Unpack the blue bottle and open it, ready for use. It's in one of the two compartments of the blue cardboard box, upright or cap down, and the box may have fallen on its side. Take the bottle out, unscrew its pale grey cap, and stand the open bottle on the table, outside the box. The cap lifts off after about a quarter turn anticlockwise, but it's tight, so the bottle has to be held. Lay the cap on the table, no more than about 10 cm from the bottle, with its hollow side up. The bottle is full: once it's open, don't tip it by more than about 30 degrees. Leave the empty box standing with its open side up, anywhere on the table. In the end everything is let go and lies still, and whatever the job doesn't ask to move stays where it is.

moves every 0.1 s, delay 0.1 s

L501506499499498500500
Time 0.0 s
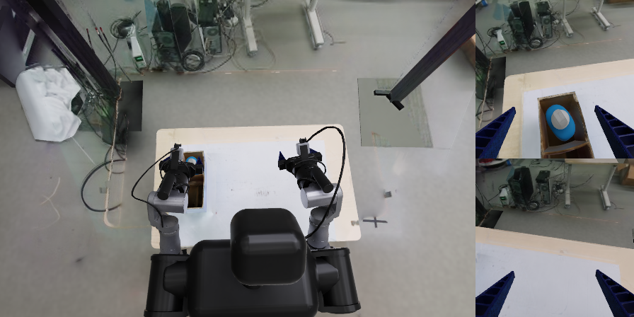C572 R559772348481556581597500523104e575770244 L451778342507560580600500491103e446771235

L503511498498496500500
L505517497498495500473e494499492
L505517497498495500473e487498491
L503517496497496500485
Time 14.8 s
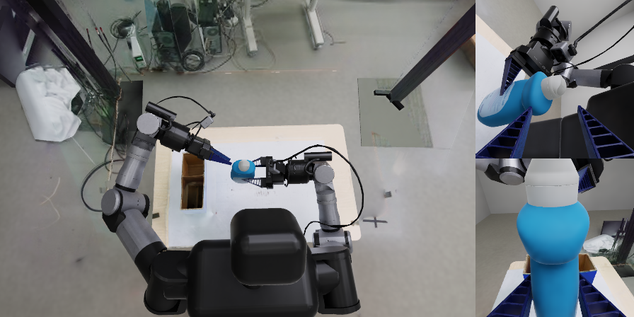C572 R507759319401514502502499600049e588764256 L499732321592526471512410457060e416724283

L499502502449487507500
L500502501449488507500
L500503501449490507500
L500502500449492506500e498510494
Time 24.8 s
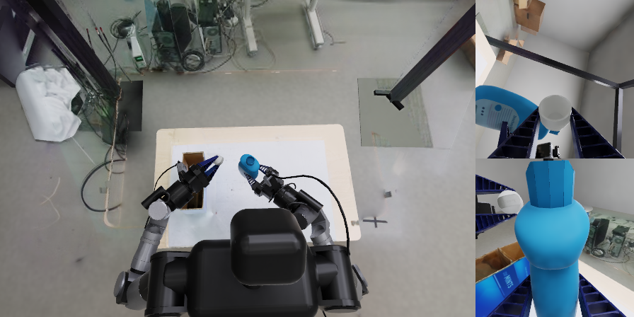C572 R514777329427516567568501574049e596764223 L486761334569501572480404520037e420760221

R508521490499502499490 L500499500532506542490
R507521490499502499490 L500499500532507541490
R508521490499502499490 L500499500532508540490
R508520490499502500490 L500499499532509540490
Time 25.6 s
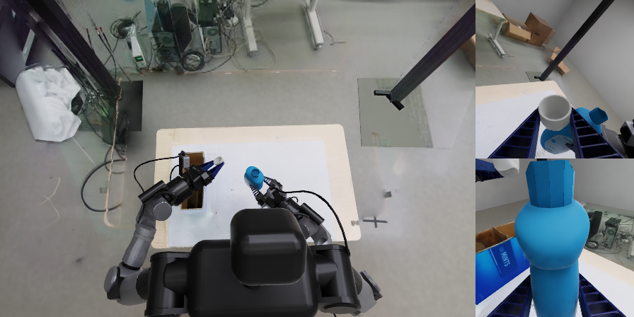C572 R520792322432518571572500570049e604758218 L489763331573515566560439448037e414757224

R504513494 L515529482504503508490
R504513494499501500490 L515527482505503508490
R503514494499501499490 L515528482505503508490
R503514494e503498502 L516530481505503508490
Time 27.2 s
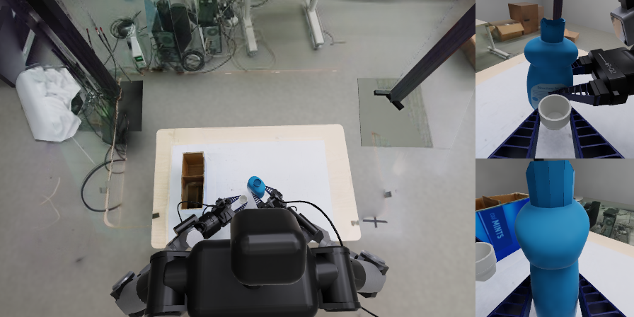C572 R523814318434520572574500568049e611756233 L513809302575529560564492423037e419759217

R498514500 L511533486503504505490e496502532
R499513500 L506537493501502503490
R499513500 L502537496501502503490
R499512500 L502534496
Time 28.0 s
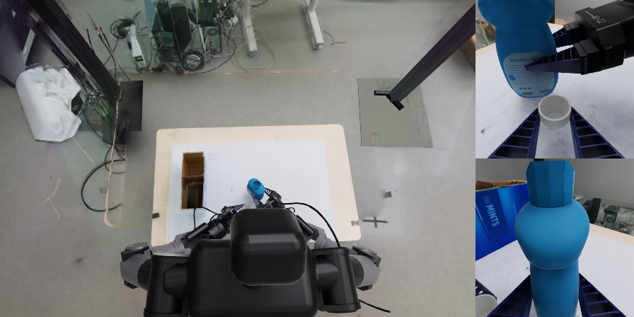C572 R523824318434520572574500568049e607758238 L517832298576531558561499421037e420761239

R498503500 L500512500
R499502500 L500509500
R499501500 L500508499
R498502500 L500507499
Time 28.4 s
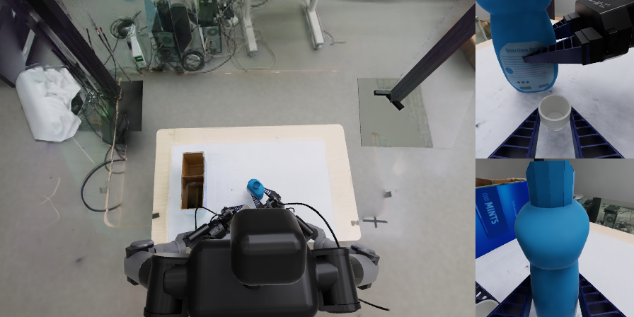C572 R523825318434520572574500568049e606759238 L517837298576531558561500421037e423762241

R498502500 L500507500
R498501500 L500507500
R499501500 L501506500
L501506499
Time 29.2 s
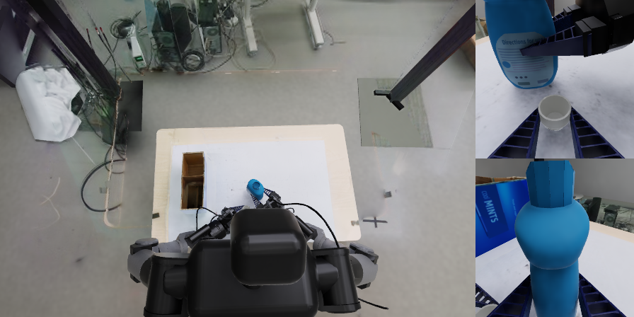C572 R523826318434520572574500568049e606759239 L517840297576531558561500421037e426764243

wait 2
R500502500 L501502500
R500504500 L500504500
R500505500 L500505500
R500505500 L500505500
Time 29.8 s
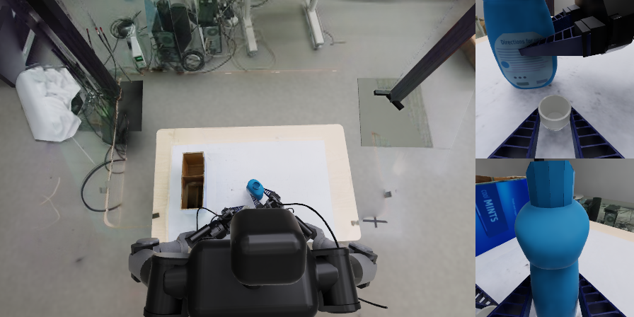C572 R523827318434520572574500568049e605760239 L517841297576531557561500420037e427764243

R500505500 L500505500
R500505500 L500505500
R500505500 L500506500
R500500500 L500500500
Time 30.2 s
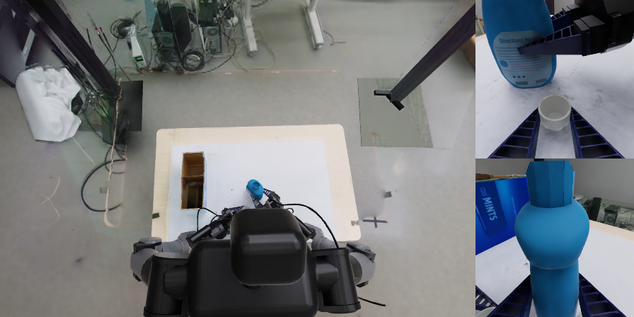C572 R523828318434519572574500568049e604760240 L517843298576531558561500421037e428764243

R500500500500500500490 L500500500
hold
hold
R500500500500500500523 L500501500500500499520
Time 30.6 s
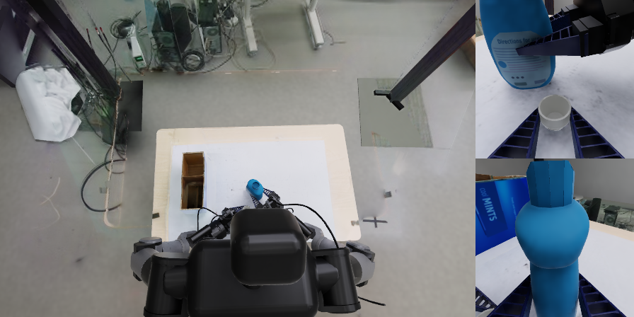C572 R523828318434519572574500568049e604760241 L517843298576531557560500420037e428765244

R500500500500500500523 L500501500500500499520
R500501500500500500520 L500501500500500500518
hold
hold
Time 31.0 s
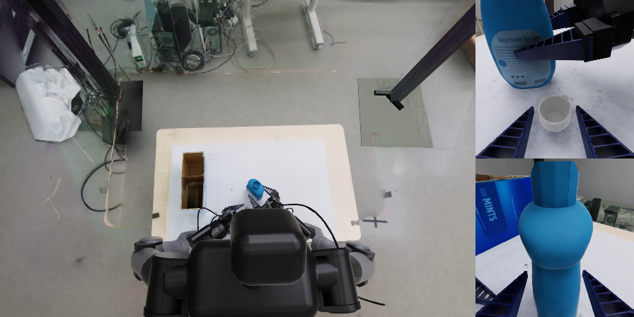C572 R523828318434519572574500568071e604760240 L517843298576531557560499420056e428765244

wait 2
R504498495 L495497496
R508495491 L490493492
R517491484 L482487487
R522486480 L478482484
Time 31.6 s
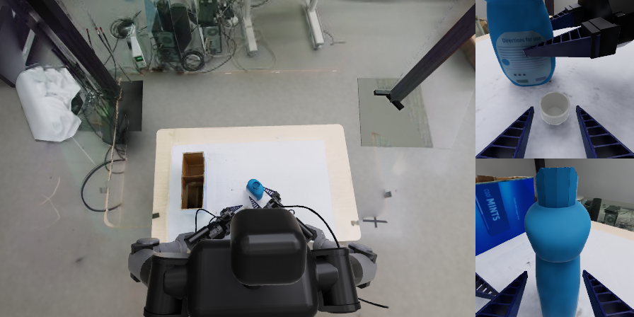C572 R524827315433519572574500568071e606759239 L514841295576531557560499420056e425763242

R516491486 L486489488
R512481489 L490479490
R514467488 L487465490
R513468489 L488466491
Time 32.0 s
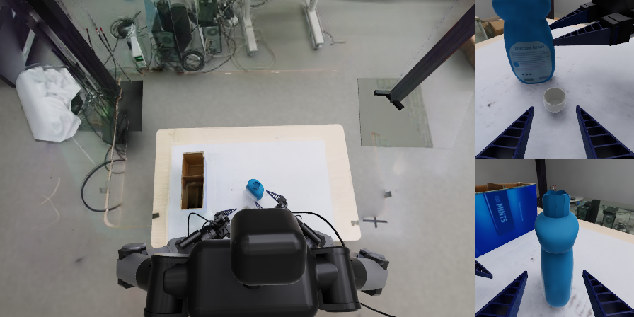C572 R531820309433519572573500568071e613754233 L508833290576531557560500420056e416758238

R507475493 L494472494
R504487497 L498486497
R503496499 L499496499e499499493
R502500500 Le501501494
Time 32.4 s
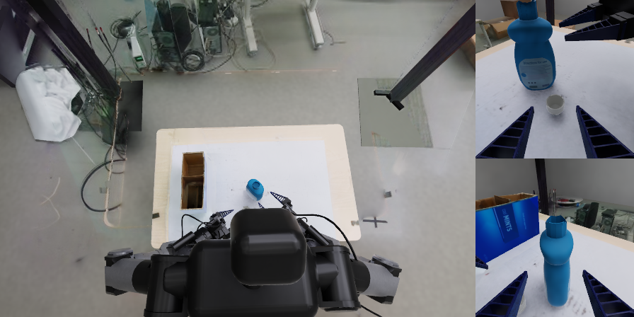C572 R533812306433518572574500568071e619748229 L505825288576531557561499420056e409752234

R502501501
R502501501
R502501501
hold
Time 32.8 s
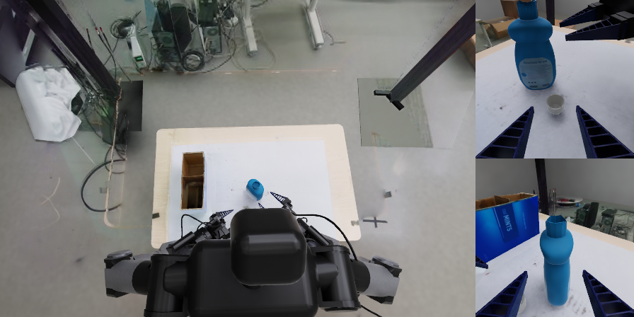C572 R533812306433519572574500568071e619748228 L505825288576531558561499421056e409753232

hold
hold
hold
hold
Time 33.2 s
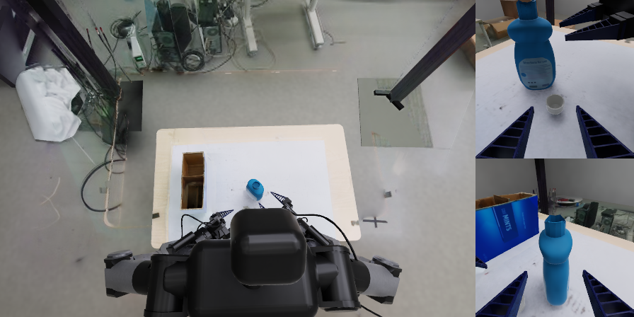C572 R533812306434519572574500568071e619748229 L505825288576531557561499420056e409753232

hold
hold
hold
hold
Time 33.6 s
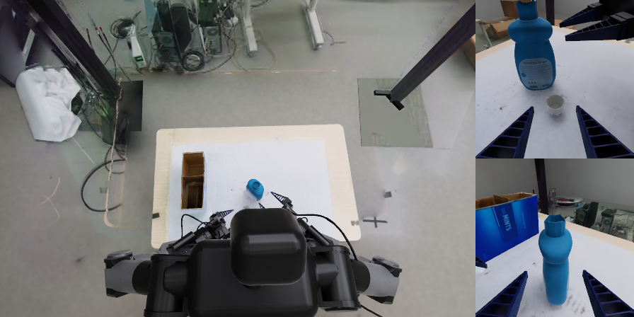C572 R533812306434519572574500568071e619748229 L505825288576531558561499420056e409753232

hold
hold
hold
hold
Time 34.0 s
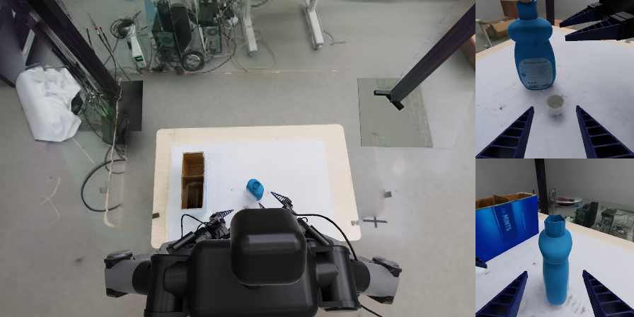C572 R533812306434519572574500568071e619748229 L505825288576531558561499420056e409753232

done
